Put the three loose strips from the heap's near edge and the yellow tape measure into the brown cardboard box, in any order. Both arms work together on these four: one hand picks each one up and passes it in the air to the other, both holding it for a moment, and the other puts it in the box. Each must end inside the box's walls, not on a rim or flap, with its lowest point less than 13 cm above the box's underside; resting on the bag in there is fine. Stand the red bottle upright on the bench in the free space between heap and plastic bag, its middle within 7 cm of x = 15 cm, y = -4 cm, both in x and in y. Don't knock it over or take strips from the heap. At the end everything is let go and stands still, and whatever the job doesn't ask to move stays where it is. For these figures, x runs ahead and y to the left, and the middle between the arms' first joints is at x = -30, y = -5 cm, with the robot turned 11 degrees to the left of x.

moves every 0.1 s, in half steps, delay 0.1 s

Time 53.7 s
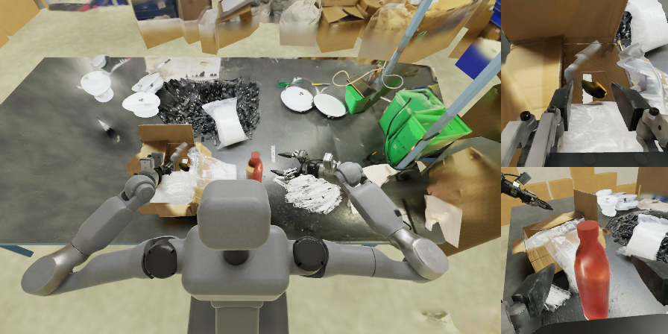C559 R527737399412531537539500592087e631707289 L412753411504561579600500495044e352718283

done
